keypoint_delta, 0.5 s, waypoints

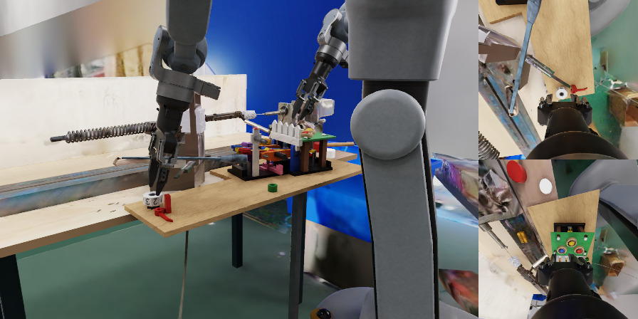R 175 143 1101, -46 86 -23, 47 2 -88, 38. L -180 249 750, -24 96 -11, 44 1 -90, 60. Camera 307, 0 25 97, 100 0 0

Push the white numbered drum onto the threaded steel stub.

R500500500501500500501500500 L497514499502500495497501503
